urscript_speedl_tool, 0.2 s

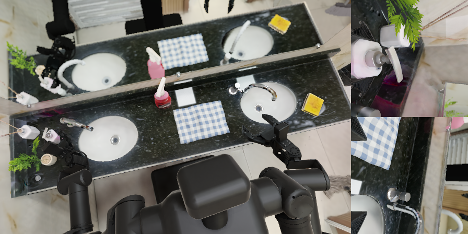R 362 875 198, -38 56 73, 88 -1 47, 108. L -640 967 126, -77 35 54, 58 1 82, 59. Camera 1029, 0 97 23, 100 0 0

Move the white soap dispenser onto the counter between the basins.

speedl(in_tool([0.000, 0.000, 0.000, 0.00, 0.00, 0.00]), a=5) # right
rq_move(0) # right
speedl(in_tool([0.021, 0.037, -0.078, 0.00, 0.00, 0.00]), a=5) # left
rq_move(155) # left
